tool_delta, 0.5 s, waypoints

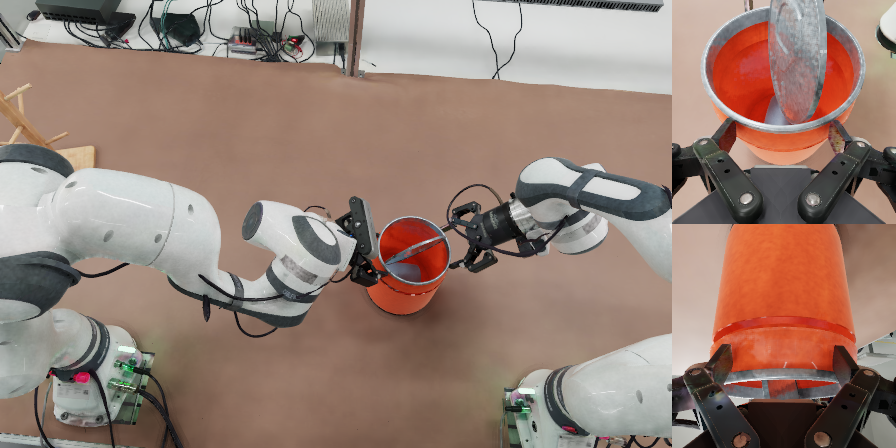R 267 920 397, -70 71 -10, 14 0 -99, 84. L 120 912 374, 70 71 11, 16 0 -99, 84. Camera 1124, 2 90 45, 100 -2 0

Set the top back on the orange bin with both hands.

R508502509498500499500 L496502504500500500500
